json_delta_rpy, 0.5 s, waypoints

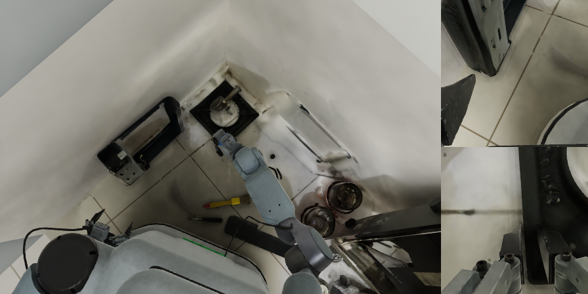R 425 114 13, 24 48 -84, 90 -43 0, 15. L 34 297 266, 70 0 -71, 0 -100 0, 101. Camera 202 10 1358, 15 6 -99, 37 -93 0

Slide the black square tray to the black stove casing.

{"right": {"position": {"x": -22.4, "y": -8.7, "z": -1.7}, "rotation": {"roll": 0.0, "pitch": 0.3, "yaw": -7.2}, "grip": 0.00}, "left": {"position": {"x": 0.0, "y": 0.0, "z": -0.1}, "rotation": {"roll": 0.0, "pitch": 0.1, "yaw": 0.1}}}
